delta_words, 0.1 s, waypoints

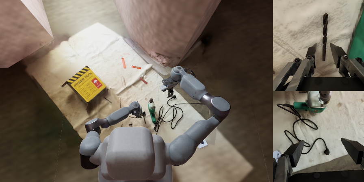R 239 1274 366, -12 97 -21, -33 16 93, 79. L 52 1518 196, 27 95 -15, 95 -24 22, 29. Camera 1539, -1 96 29, 100 1 0

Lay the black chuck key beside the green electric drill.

R right 0 tipaway 0 open 1 L left 16 up 26 near 1 tipaway 0 open 1
